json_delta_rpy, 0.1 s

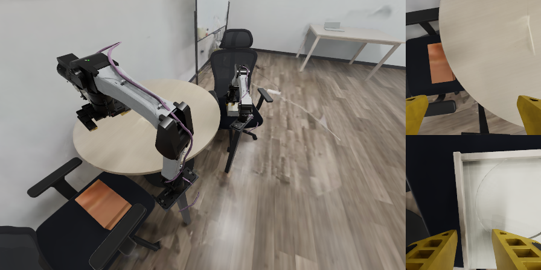R 299 -681 -203, 11 -14 -98, -80 -60 -1, 36. L 271 360 303, 48 2 -88, 2 -100 -2, 94. Camera -254 450 660, 42 -53 -74, -77 -64 2

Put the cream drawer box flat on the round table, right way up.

{"right": {"position": {"x": 0.5, "y": -0.3, "z": -2.7}}}
